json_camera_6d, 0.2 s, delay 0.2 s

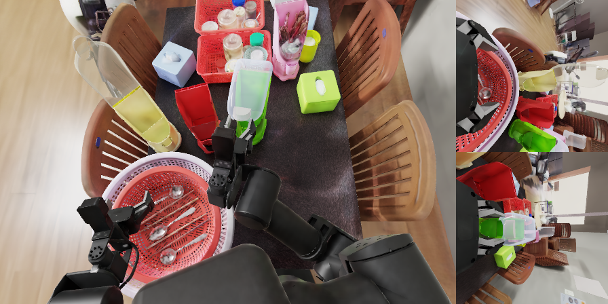R 32 -82 687, 24 -80 56, 97 17 -17, 53. L -276 119 711, -8 -58 81, 98 -20 -5, 107. Camera 937, -10 -33 -94
{"right": {"position": [0.032, -0.082, 0.687], "rotation": [-0.039, -0.580, -0.814, 0.970, 0.173, -0.170], "gripper": 0.053}, "left": {"position": [-0.276, 0.119, 0.711], "rotation": [-0.190, -0.787, -0.587, 0.979, -0.199, -0.051], "gripper": 0.107}}

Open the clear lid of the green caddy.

{"right": {"position": [0.034, -0.119, 0.649], "rotation": [-0.026, -0.569, -0.822, 0.969, 0.187, -0.159], "gripper": 0.052}, "left": {"position": [-0.276, 0.119, 0.711], "rotation": [-0.190, -0.787, -0.587, 0.979, -0.199, -0.051], "gripper": 0.107}}
